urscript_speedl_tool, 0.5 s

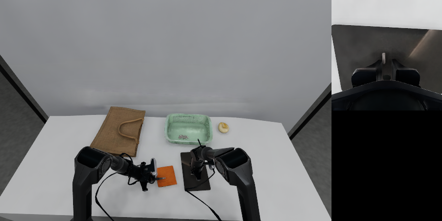R 143 964 412, -2 100 2, -10 -2 99, 16. L -89 950 367, 51 85 10, -14 -3 99, 12. Camera 989, -1 74 67, 100 2 0

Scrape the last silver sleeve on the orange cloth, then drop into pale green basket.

speedl(in_tool([0.000, 0.000, -0.001, 0.01, 0.00, 0.00]), a=5) # right
rq_move(214) # right
speedl(in_tool([0.000, 0.000, 0.000, 0.00, 0.00, 0.00]), a=5) # left
rq_move(255) # left
